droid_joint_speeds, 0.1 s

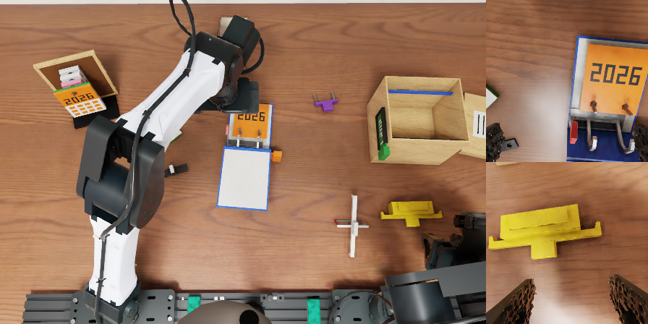R joints -82 71 21 -39 -41 -78, 135 -380 53, 65 6 -76, -3 -99 -10, 58. L joints -29 121 103 -62 -4 -27, 403 59 111, 16 1 -99, 0 -100 -1, 92. Camera 3 20 883, 34 0 -94, 0 -100 0

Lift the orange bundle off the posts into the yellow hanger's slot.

[-0.43, -0.68, -0.46, -0.56, -0.19, -0.57, 0.37, -0.15, 0.39, 0.52, -0.06, -0.05, 0.06, 0.00]
